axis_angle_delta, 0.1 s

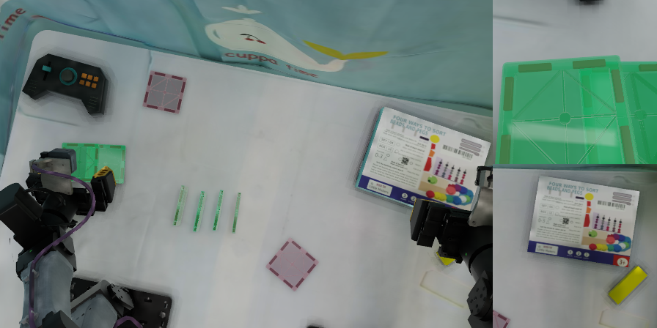R 279 -271 303, 47 0 -89, 3 -100 2, 93. L 236 354 19, 73 1 -69, 13 -98 12, 93. Camera 220 32 1087, 9 1 -100, 20 -98 1

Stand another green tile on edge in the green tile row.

right position: 0.0 0.0 0.0
left position: 0.0 0.0 0.0; gripper: 9.3
